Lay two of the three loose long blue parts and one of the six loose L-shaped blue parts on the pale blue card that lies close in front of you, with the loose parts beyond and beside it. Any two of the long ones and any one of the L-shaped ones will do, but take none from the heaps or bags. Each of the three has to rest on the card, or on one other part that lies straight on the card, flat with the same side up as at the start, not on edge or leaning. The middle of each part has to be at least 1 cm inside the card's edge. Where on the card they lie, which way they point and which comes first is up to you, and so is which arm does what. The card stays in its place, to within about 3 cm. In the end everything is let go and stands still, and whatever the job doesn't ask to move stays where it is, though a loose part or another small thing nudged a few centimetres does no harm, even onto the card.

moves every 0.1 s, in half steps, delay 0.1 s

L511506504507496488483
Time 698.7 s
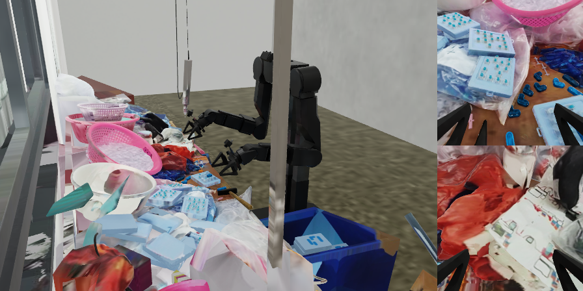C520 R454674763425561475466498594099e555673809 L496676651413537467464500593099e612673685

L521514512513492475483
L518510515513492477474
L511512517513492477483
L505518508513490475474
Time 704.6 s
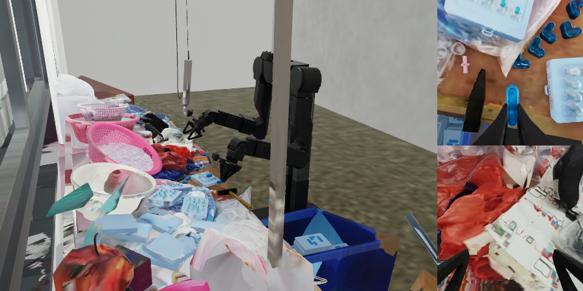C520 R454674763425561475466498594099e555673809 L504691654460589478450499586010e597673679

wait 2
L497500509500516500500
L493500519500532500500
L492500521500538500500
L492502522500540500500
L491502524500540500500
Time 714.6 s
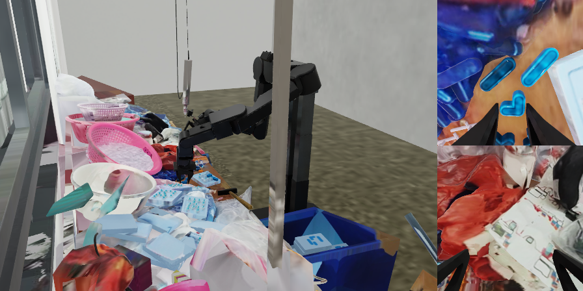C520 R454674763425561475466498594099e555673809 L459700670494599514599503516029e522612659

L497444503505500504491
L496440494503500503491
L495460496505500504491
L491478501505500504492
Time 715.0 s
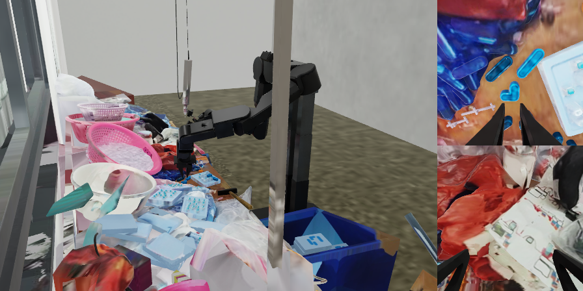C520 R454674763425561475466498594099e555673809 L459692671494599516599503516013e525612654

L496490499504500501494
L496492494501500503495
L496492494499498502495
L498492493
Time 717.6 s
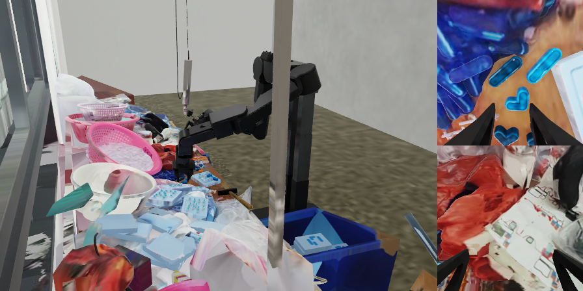C520 R454674763425561475466498594099e555673809 L458699670492598518598505517040e522611659

L507514511
L507512511
L507512511
L506512513
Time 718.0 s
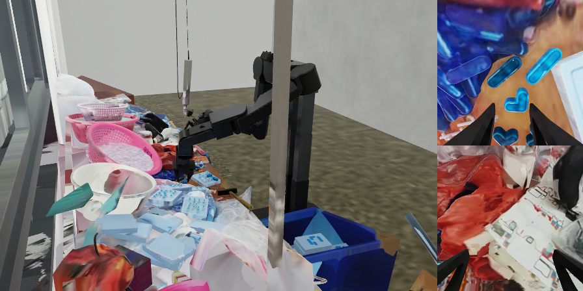C520 R454674763425561475466498594099e555673809 L458700670492598518598505518040e522612660

L504510512
L502506507
hold
hold
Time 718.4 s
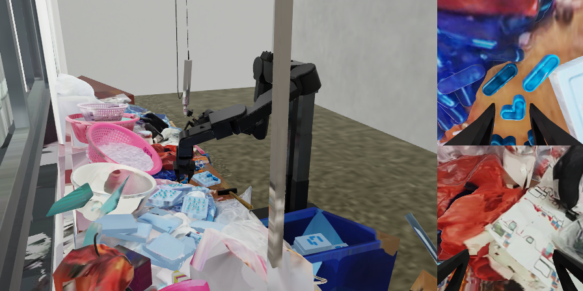C520 R454674763425561475466498594099e555673809 L459701672493598518599504516040e521612661

hold
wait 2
L500500500500500500495
L500500500500500500495
L500500500500500500491
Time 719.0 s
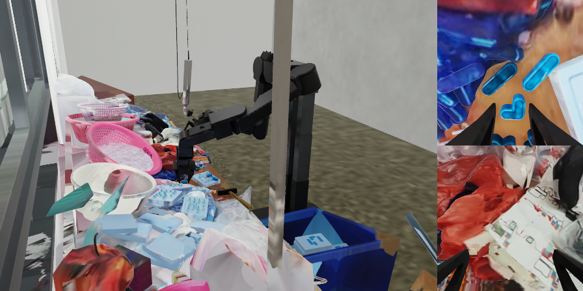C520 R454674763425561475466498594099e555673809 L459701672493598517599504516035e521612661

L500500500500500500491
L500500500500500500491
L500500500500500500491
L500500500500500500491
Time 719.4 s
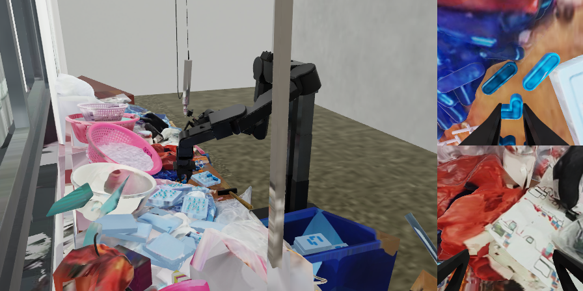C520 R454674763425561475466498594099e555673809 L459701671493598517599504517023e521612661

L500500500500500500491
L500500500500500500495
L500500500500500500495
L500498500500500500495
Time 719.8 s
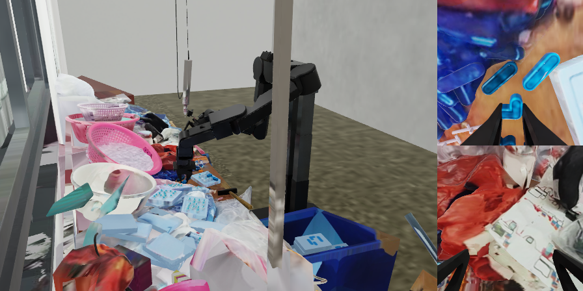C520 R454674763425561475466498594099e555673809 L459701671493598517599504517023e521612661

L500496500500500500505
L499476502
L499458502
L496444499507500505500
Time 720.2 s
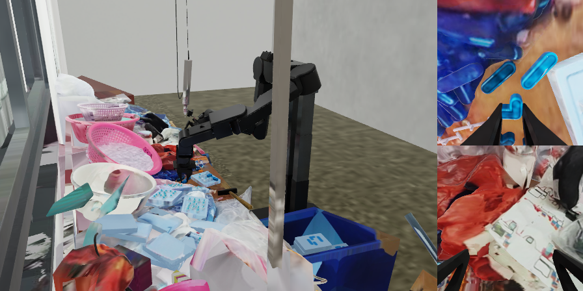C520 R454674763425561475466498594099e555673809 L459698673495599515599503516023e522612659

L495438490505498504500
L495458492
L492480499505500504500
L496488494
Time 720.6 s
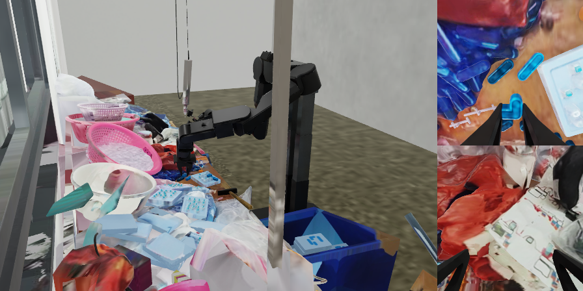C520 R454674763425561475466498594099e555673809 L459692673494598518599503516023e525612654

L495490490
L495488492
L495488490
L496490492
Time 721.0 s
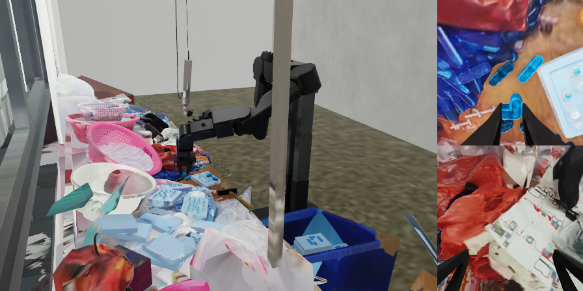C520 R454674763425561475466498594099e555673809 L459691673494598517599503516023e525612654

L498494493
L500498494
hold
hold
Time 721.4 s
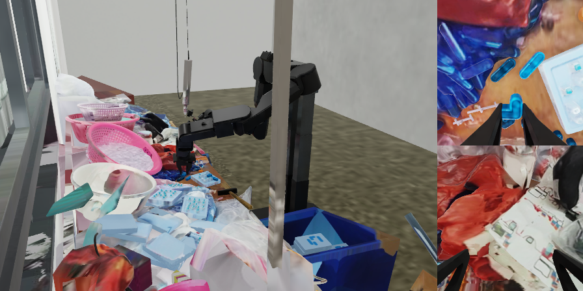C520 R454674763425561475466498594099e555673809 L459691671493598517599504516023e527612651

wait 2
L530500494500508500500
L558500487498518499500
L557508489503516499500
L563516498503516497500
L564506507503522497500
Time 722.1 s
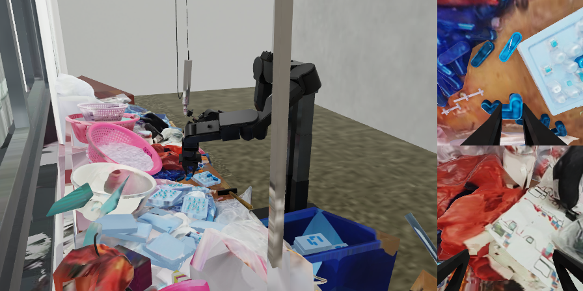C520 R454674763425561475466498594099e555673809 L469690667496599516600503506023e534614642

L567504504503522499500e538492454
L551508494501514498500e526482465
L547518488495516496500
L529510496498514499500
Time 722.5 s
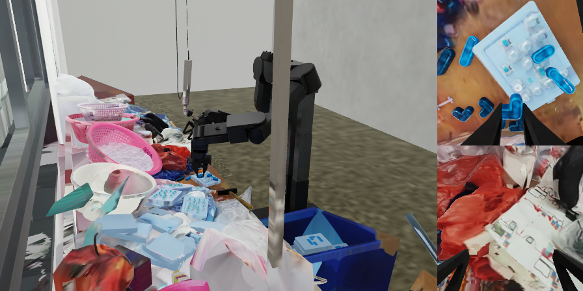C520 R454674763425561475466498594099e555673809 L480691666500598519600501495023e540614636

L528512500498514499500
L527516495496510499500e502482490
L525516496499508497500e499480491
L517508494497506497500
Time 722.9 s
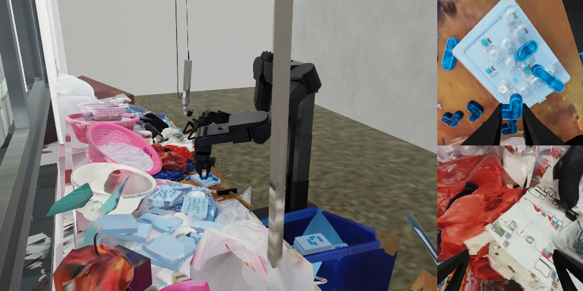C520 R454674763425561475466498594099e555673809 L485693667502598519599501488023e542612634

L504510495
L504516501
L506520502e489492507
L504524501e486492508
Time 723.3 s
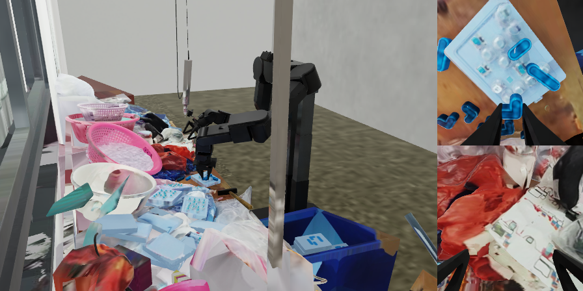C520 R454674763425561475466498594099e555673809 L485695666500598518599502487023e542611633

L504514500
L498506499
L497504501
L497504501
